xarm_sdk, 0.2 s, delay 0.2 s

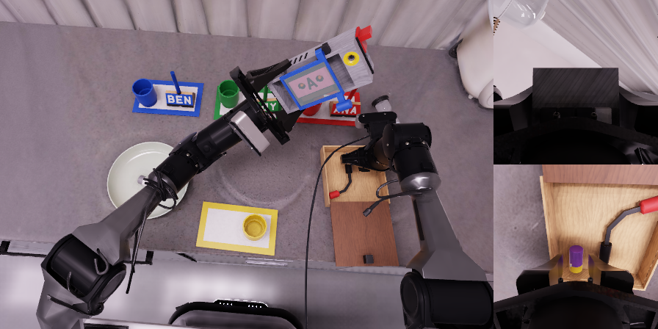R 438 -313 57, 18 -12 -98, -7 99 -13, 33. L 477 -95 304, 47 -79 40, 41 60 69, 70. Camera 152 -26 762, 35 1 -94, 5 -100 1
right.set_servo_cartesian([438.2, -313.2, 56.8, -172.4, 9.8, -174.6])
right.set_gripper_position(330)
left.set_servo_cartesian([477.3, -94.6, 304.0, 59.7, 37.3, 11.4])
left.set_gripper_position(693)

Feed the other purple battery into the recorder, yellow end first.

right.set_servo_cartesian([446.7, -316.5, 35.9, -172.1, 10.6, -174.5])
right.set_gripper_position(338)
left.set_servo_cartesian([477.4, -94.5, 304.2, 59.6, 37.4, 11.3])
left.set_gripper_position(287)
